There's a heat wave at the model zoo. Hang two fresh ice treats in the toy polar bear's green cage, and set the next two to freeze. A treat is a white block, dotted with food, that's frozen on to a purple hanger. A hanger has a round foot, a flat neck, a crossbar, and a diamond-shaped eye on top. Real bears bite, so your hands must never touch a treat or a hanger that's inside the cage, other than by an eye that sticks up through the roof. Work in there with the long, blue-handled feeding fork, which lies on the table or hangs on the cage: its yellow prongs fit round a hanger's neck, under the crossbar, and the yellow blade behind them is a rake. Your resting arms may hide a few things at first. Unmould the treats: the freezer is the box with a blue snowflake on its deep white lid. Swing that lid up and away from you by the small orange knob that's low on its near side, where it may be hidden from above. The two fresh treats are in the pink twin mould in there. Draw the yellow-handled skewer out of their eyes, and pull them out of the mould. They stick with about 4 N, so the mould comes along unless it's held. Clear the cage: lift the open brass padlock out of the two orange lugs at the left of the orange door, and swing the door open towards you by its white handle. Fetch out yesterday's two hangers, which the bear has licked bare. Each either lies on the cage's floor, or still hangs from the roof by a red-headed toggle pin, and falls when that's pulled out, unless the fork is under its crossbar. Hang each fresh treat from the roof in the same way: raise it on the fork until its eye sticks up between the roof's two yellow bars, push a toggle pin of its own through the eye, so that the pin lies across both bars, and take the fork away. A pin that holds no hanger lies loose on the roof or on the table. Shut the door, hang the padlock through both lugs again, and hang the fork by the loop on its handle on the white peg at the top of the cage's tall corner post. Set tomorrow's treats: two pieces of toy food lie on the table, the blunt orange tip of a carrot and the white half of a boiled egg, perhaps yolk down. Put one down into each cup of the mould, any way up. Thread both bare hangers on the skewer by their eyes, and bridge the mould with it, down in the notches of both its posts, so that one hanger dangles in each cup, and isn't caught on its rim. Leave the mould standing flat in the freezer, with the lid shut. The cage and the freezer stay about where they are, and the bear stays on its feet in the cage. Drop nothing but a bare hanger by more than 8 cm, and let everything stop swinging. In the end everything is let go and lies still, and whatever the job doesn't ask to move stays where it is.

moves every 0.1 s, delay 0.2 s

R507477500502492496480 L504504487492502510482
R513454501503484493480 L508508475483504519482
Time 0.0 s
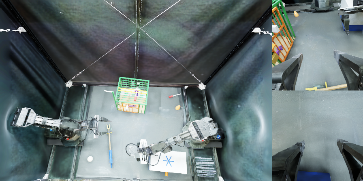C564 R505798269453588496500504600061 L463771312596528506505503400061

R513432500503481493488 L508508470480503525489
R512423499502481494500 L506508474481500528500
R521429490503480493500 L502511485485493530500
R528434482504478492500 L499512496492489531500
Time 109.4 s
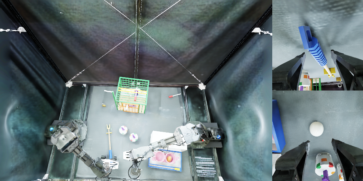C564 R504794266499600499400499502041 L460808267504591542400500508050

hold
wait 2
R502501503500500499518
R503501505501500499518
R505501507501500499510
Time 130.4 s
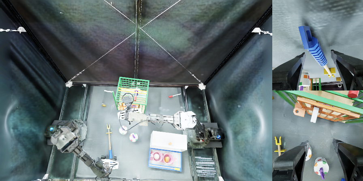C564 R491763334496591542599497515044 L460808267504591542400500508050

R499496513503509500500
R499496510502507500500
R499495510502507501500
R499496511503508500500
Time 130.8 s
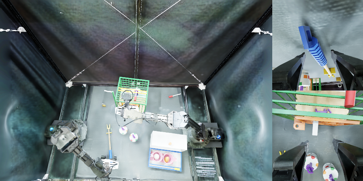C564 R489763340503590544600497499044 L460808267504591542400500508050

R500496512503507500500
R500495511502507500500
R500495511502507500500
R501495509502506500500
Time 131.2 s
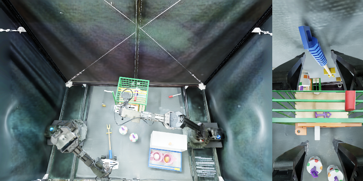C564 R488764343507589545600497491044 L460808267504591542400500508050

R502495506502504500500
R502493504
R502494502
R502494502
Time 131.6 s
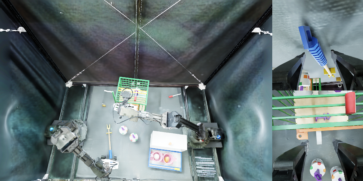C564 R487764345509589545599497485044 L460808267504591542400500508050

R502495502
R502495501
R501497501
R501497500
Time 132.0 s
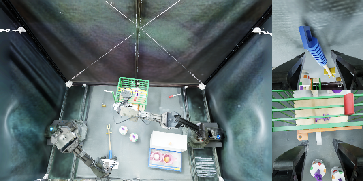C564 R488763345510588546599497484044 L460808267504591542400500508050

R501497500
R500497500
R500497500
R500497500
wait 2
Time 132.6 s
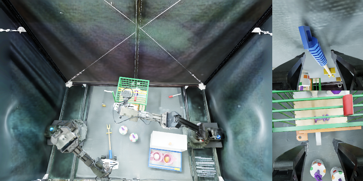C564 R488763346510588546599497484044 L460808267504591542400500508050

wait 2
R499506501500499501490
R499512501501498502490
R499514501501499502495
R500513500
R501512499
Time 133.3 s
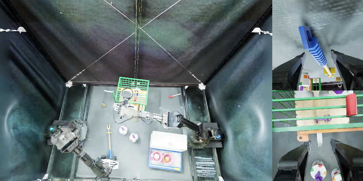C564 R487765346508588547599499486035 L460808267504591542400500508050

R501510499
R501510499
R501510499
R501510499
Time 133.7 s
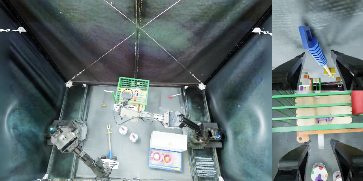C564 R487769346507588548599499486035 L460808267504591542400500508050

R502507499
R502504499
R502502499
R502501499
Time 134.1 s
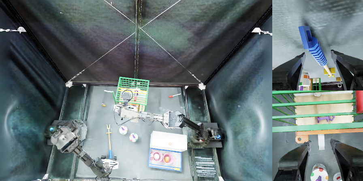C564 R487772346507588548599499486035 L460808267504591542400500508050

R502501499
hold
hold
hold
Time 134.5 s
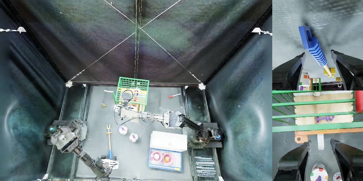C564 R487772346507588547599499486035 L460808267504591542400500508050

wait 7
R500500500500500499495
R500500500500500500495
R500500500500500500495
R499500500500499500495
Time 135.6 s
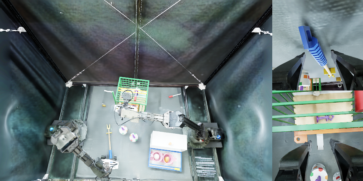C564 R487772346508588547599499485032 L460808267504591542400500508050

R500500500500500500495
R500500500500500500495
R500500500500500500495
R500500500500500500495
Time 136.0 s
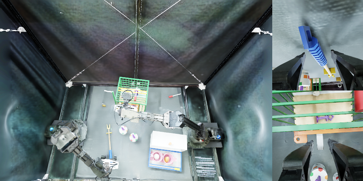C564 R487772346508588547599499485025 L460808267504591542400500508050

R500500500500500500495
R500500500500500500495
R500500500500500500495
R500500500500500500495
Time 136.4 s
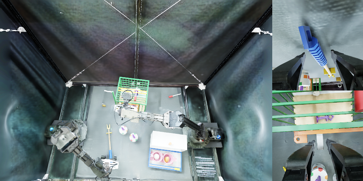C564 R487772346508588547599499485019 L460808267504591542400500508050

R500500500500500500495
R500500500500500500495
R500500500500500500495
R500500500500500500495
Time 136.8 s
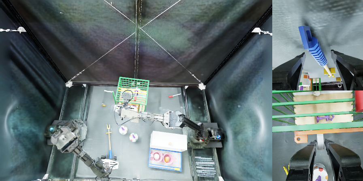C564 R487772346507588547599499486013 L460808267504591542400500508050

R500500500500500500495
R500500500500500500509
hold
hold
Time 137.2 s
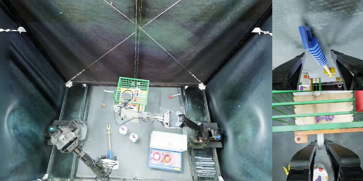C564 R487772346507588547599499486012 L460808267504591542400500508050

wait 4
R502500491500488500500
R504500482500476500500
R507500475500468500500
R509499473500466500500
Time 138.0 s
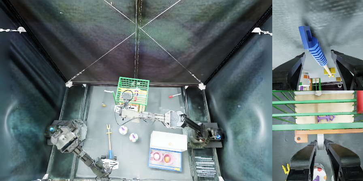C564 R488772345504588548600500493012 L460808267504591542400500508050

R512499474500466500500
R514500476500467500500
R516500478500467501500
R518500479501467501500
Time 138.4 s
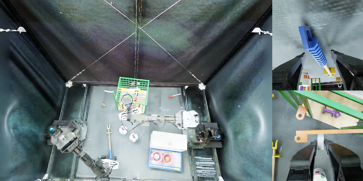C564 R491772336485588545594499535012 L460808267504591542400500508050

R519500482500467501500
R521500484500467501500
R522500487499467502500
R522499490499468502500
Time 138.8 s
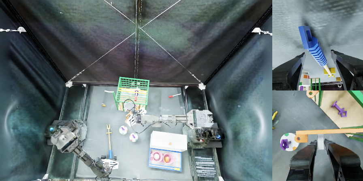C564 R498772329468588535571498570012 L460808267504591542400500508050

R523499493499469502500
R523500495499469502500
R523500498498469502500
R522500501498470502500
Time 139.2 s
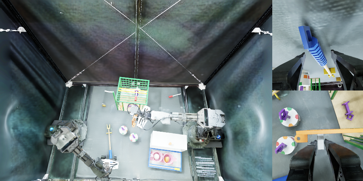C564 R507772326457588518534498594012 L460808267504591542400500508050

R522500503497470502500
R521500506497471502500
R520500509497471501500
R519500510497471501500
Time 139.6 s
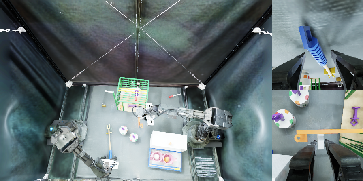C564 R516772326453588498491497600012 L460808267504591542400500508050

R518500513497471501500
R516500515496471501500
R512501516496470500500
R509502517495469499500
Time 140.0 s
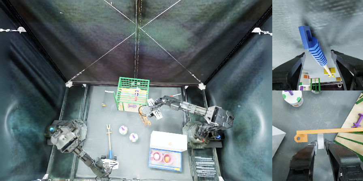C564 R525771331457588480452497588012 L460808267504591542400500508050

R502503511495481499500
R497503504496493500500
R494503499497499501500
R493504498497500501500
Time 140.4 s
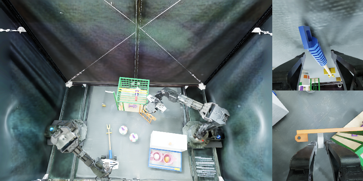C564 R531770337467588467427498569012 L460808267504591542400500508050

R493504498497501501500
R493504498496501500500
R494504498
R496504499
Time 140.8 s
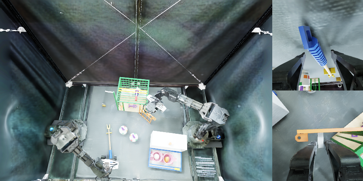C564 R530770336466588466427499568012 L460808267504591542400500508050

R498503500
R500503501
R500502501
R501502500
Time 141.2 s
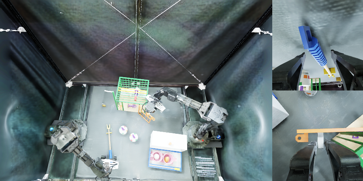C564 R529771336466587464427500569012 L460808267504591542400500508050

R501502500
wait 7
R501502500500500500514 L499501500500501501460
R500502500500500500510 L500500500500501500460
R500499498500500500505 L500500499500500500464
R501498498 L500500500500500500480
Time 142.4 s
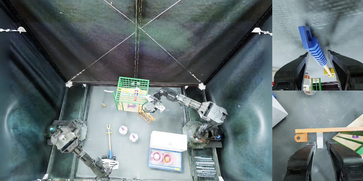C564 R529771337466587465428500569020 L460808267504591542400500508029

R501498498 L500500500500500500481
R501498498 L500500499500500500481
R500498499
R500498499
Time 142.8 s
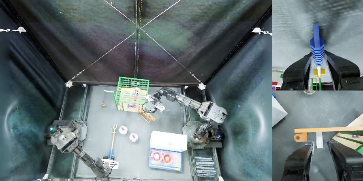C564 R529772337466587465428500569023 L460808267504591542400500509020

R500498499
R500498499
R500498499
R500485501
R501470503501499500500
R498472504
R499468506502504501500
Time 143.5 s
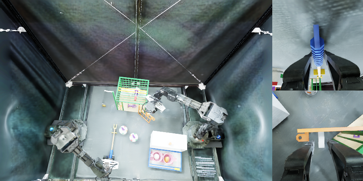C564 R529769336467587464428501569023 L460808267504591542400500509020

R500463507501510501500
R500466507502509502500
R501474509502512502500 L499487500
R502480511502518501500 L497474500
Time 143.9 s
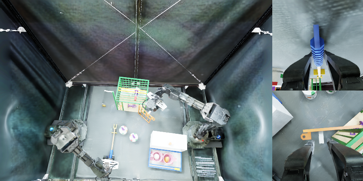C564 R530759336465587466432501573023 L460808267504591542400500509020

R503482511502520501500 L493463503499503499490
R503484511502519501500 L490458506499505499490
R503490509501515501500 L488466507499505499490
R503493508501514500500 L484470512500506500490
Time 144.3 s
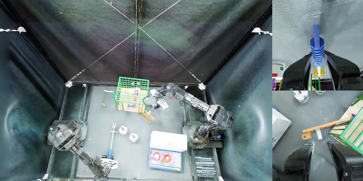C564 R531752338459588475448500585023 L459800268504591542400500510020

R503493508501515500500 L481470516501508501490
R502493508501515500500 L479468519501509500490
R501494508501515500500 L481468522501510500490
R499494507501515500500 L484468524501511500490
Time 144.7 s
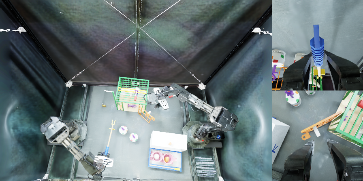C564 R532748340455588483465500594023 L454788271508591541402500518020

R499495506501514500500 L486469524502511500490
R497496506501514500500 L502479527502511500490
R496497507501515500500 L517488529502511500490
R496498507502514500500 L526494531502509500490
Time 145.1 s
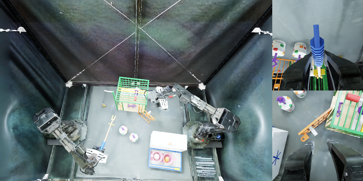C564 R532746342453588492484501599023 L449776278514591540405501531020

R495498507502514500500 L530497530501508500490
R494499506502514500500 L532499528501508500490
R493500507501514500500 L534500527501508500490
R492500507502514500500 L535499527501505499490
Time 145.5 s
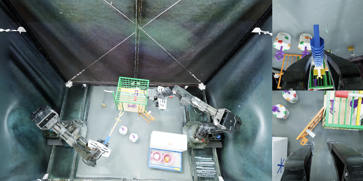C564 R531745343452588501504501600023 L458773288519590539410500544020

R491500509502515500500 L535500527
R490500508502514500500 L532500525
R488501509502515500500 L531500525500497500490
R485502510502516500500 L532500527500494500490
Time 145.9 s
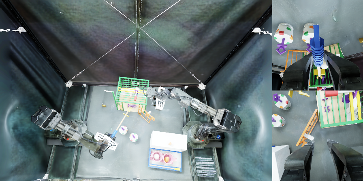C564 R529745345454588510523501597023 L468773298521590539413499549020

R485501509502513500500 L526500523500494500490
R484500511503514501500 L528499521500491500490
R483500512503518501500 L533499520500488500490
R486500510503512500500 L525499515500490500490
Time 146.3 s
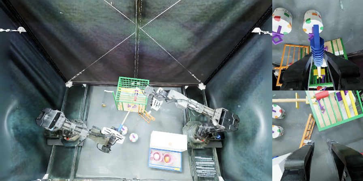C564 R527746346458589518542502591023 L478773307518590540410499543020

R485500510503512500500 L525499517500488500490
R484499512503517500500 L530498517500485499490
R482501513502520500500 L522498514500488499490
R481501512503520500500 L511498508500494499490
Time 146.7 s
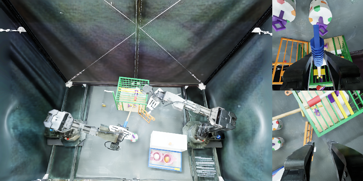C564 R523747349463589526560501580023 L487773312513590542405499531020

R481501513503521500500 L505498503
R481500512503521500500 L504499501
R481500512503521500500 L503499501
R482499513503521500500 L503499501
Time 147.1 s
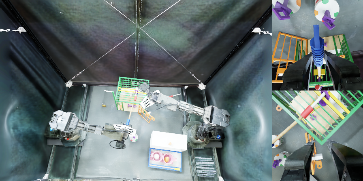C564 R518749351472589535580501560023 L490772315510590543403499524020

R482499513503521500500 L502499501
R482499513503521499500
R482499513503521499500
R483499512503521500500
